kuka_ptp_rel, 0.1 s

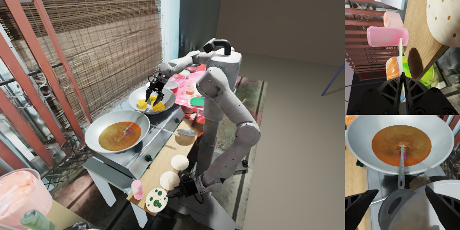R joints -17 -62 5 -104 76 49 -4, 410 142 479, 22 63 -74, 95 -33 0, 82. L joints 147 -73 -112 -73 43 -8 44, 65 578 257, 77 59 -24, -19 -15 -97, 3. Camera -119 907 1103, 33 -71 -62, -91 -42 0

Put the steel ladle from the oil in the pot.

R: PTP_REL {A1 -0.35, A2 -0.71, A3 -0.38, A4 0.77, A5 -0.37, A6 -0.37, A7 -0.11}
R: GRIP(58.6)
L: GRIP(0.0)
